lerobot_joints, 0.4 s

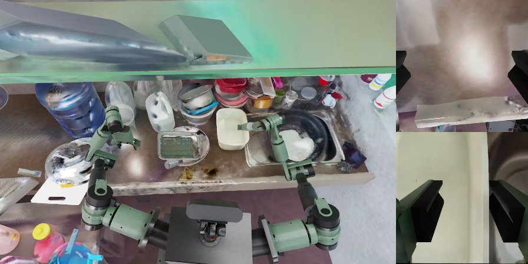R joints 151 -80 -99 -84 22 108 26, 630 -205 231, 49 10 -86, 9 -99 -7, 39. L joints 34 64 -77 -110 -72 143 -67, 408 448 283, -1 2 -100, -1 -100 -2, 75. Camera -172 48 1449, 52 2 -85, 8 -100 2
{"right_j1.pos": 150.7, "right_j2.pos": -79.6, "right_j3.pos": -99.2, "right_j4.pos": -83.8, "right_j5.pos": 22.4, "right_j6.pos": 108.2, "right_j7.pos": 26.4, "right_grip.pos": 52, "left_j1.pos": 33.9, "left_j2.pos": 64.0, "left_j3.pos": -77.4, "left_j4.pos": -110.0, "left_j5.pos": -72.4, "left_j6.pos": 143.4, "left_j7.pos": -66.9, "left_grip.pos": 100}

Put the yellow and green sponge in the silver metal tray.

{"right_j1.pos": 151.4, "right_j2.pos": -79.5, "right_j3.pos": -98.7, "right_j4.pos": -84.6, "right_j5.pos": 22.5, "right_j6.pos": 110.0, "right_j7.pos": 26.4, "right_grip.pos": 88, "left_j1.pos": 34.3, "left_j2.pos": 64.0, "left_j3.pos": -77.5, "left_j4.pos": -110.5, "left_j5.pos": -72.4, "left_j6.pos": 143.3, "left_j7.pos": -67.0, "left_grip.pos": 100}
